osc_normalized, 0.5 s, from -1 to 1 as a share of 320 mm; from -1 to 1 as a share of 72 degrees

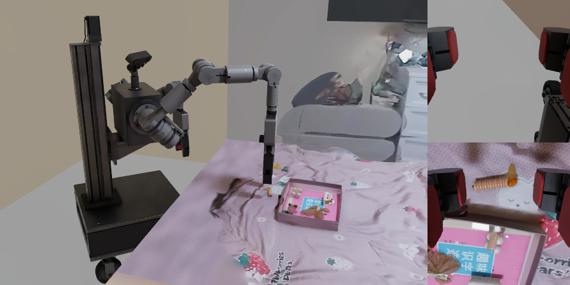R 501 -606 87, -1 0 -100, 57 82 0, 93. L 465 424 -160, 2 -2 -100, -3 -100 1, 106. Base. Head -52 38. Camera -408 -2049 859, 38 86 -34, 91 -41 0

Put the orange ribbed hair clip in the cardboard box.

[0.018, -0.028, -0.067, -0.001, -0.006, 0.089, -0.78, 0.000, 0.000, 0.000, 0.000, 0.000, 0.000, -1.00, 0.000, 0.000, 0.000, 0.000, 0.000]
